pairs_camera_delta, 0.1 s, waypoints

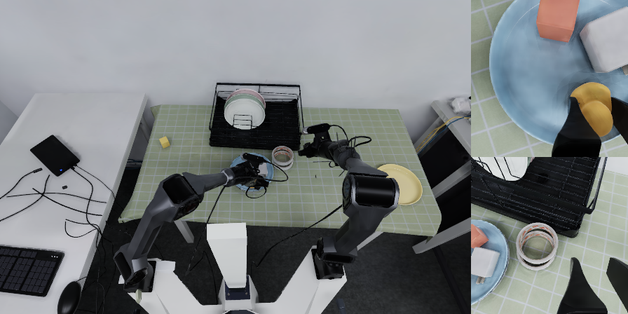R 286 -40 1007, -16 -11 98, 96 -24 13, 35. L 67 100 1059, 16 23 96, 93 28 -22, 36. Camera 978, -3 -55 -83

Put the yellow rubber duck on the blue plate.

R: position x=+0 y=-1 z=-1 rotation rx=-0.1 ry=+0.0 rz=-0.1 grip=+1 | L: position x=+0 y=-1 z=+0 rotation rx=-0.1 ry=+0.3 rz=+0.0 grip=-36
